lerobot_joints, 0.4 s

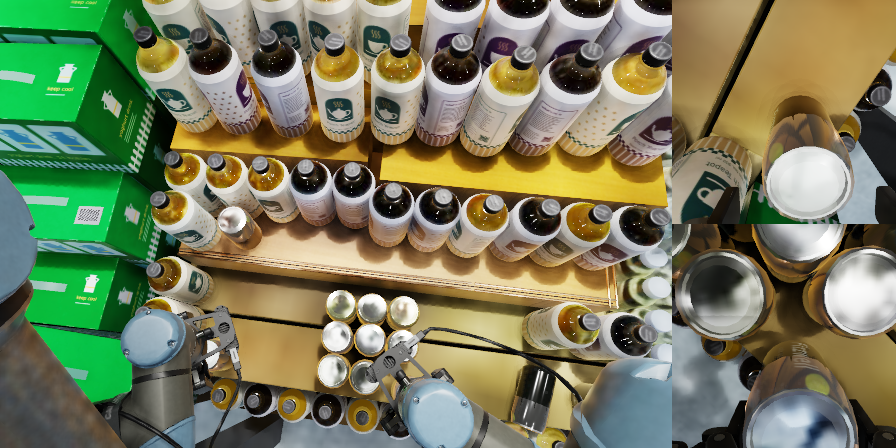R joints -26 -125 -156 9 91 19, 234 -119 142, 1 0 -100, 71 -71 1, 63. L joints -70 -132 -159 20 101 79, 250 306 132, -9 15 -99, -86 -51 0, 87. Camera 288 -30 950, 31 12 -94, 14 -99 -8
{"right_j1.pos": -25.5, "right_j2.pos": -124.6, "right_j3.pos": -155.5, "right_j4.pos": 8.9, "right_j5.pos": 91.0, "right_j6.pos": 19.4, "right_grip.pos": 72, "left_j1.pos": -70.3, "left_j2.pos": -131.6, "left_j3.pos": -159.3, "left_j4.pos": 19.8, "left_j5.pos": 101.0, "left_j6.pos": 79.1, "left_grip.pos": 100}

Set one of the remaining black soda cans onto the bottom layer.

{"right_j1.pos": -27.0, "right_j2.pos": -130.0, "right_j3.pos": -151.1, "right_j4.pos": 10.1, "right_j5.pos": 91.1, "right_j6.pos": 17.6, "right_grip.pos": 26, "left_j1.pos": -71.1, "left_j2.pos": -139.7, "left_j3.pos": -157.7, "left_j4.pos": 26.0, "left_j5.pos": 101.1, "left_j6.pos": 78.3, "left_grip.pos": 100}
